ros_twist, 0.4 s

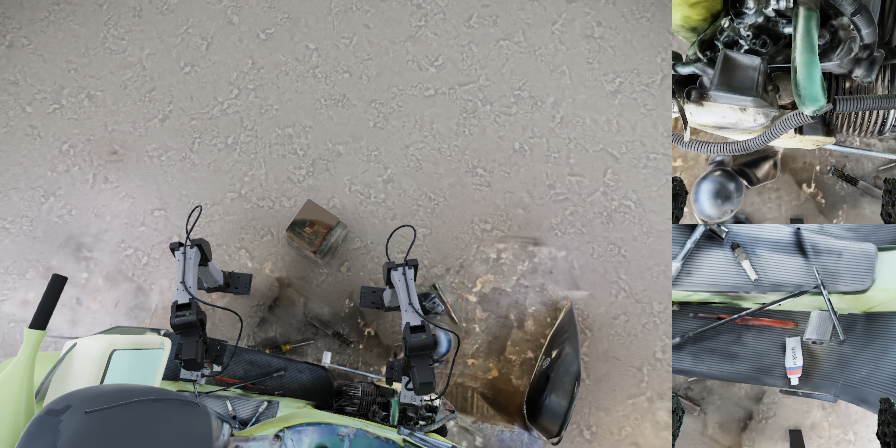R 272 -256 304, 47 -1 -88, 0 -100 2, 94. L 275 356 312, 51 0 -86, 0 -100 0, 94. Camera 176 134 1820, -24 -3 -97, -11 99 0

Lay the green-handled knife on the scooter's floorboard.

right_twist: {linear: {x: 0.000, y: 0.000, z: 0.000}, angular: {x: 0.00, y: 0.00, z: 0.00}}
right_gripper: {position: 0.094}
left_twist: {linear: {x: 0.055, y: -0.019, z: -0.052}, angular: {x: 0.00, y: -0.03, z: 0.00}}
left_gripper: {position: 0.041}
